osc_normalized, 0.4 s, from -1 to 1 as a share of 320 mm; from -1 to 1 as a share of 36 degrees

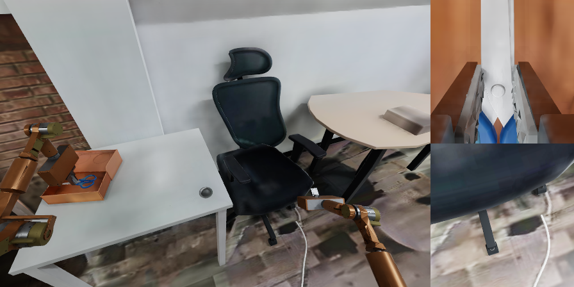R 694 -418 -73, 67 1 -74, 3 -100 1, 84. L 682 657 67, 1 0 -100, 99 12 1, 11. Base. Camera 163 -1 714, 77 3 -64, 2 -100 -2

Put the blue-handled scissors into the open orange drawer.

[0.000, 0.000, 0.000, 0.000, 0.000, 0.000, -0.99, 0.001, 0.000, -0.072, 0.000, 0.000, 0.000, 1.00, 0.000, 0.000, 0.000]
